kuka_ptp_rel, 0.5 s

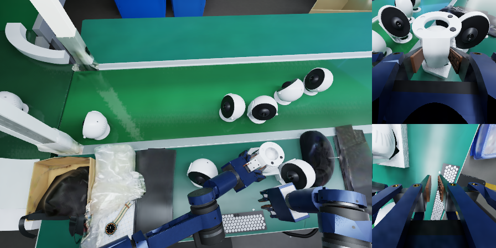R joints -7 41 -112 -92 -70 -29, 365 -263 118, -1 0 -100, -97 -26 1, 13. L joints 10 115 -31 -70 18 -22, 500 -268 119, 35 -70 -63, -89 -46 1, 44. Camera 367 1 780, 40 -2 -92, -3 -100 1

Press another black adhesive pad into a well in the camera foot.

R: PTP_REL {A1 -11.46, A2 16.99, A3 7.31, A4 -15.32, A5 3.75, A6 11.26}
R: GRIP(14.2)
L: GRIP(38.4)
